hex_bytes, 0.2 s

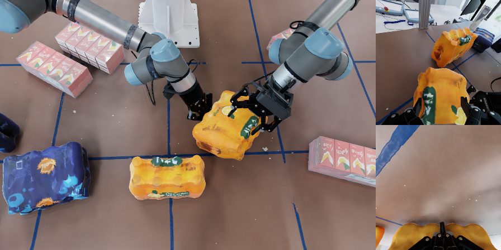R 114 768 379, 52 78 -35, 56 0 83, 0. L 191 653 310, -47 83 -29, -80 -27 53, 88. Camera 791, 4 90 42, 100 -5 0

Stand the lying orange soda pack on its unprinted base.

8598037E37FC7C7803FFF81A9057DC8E87FB88800F
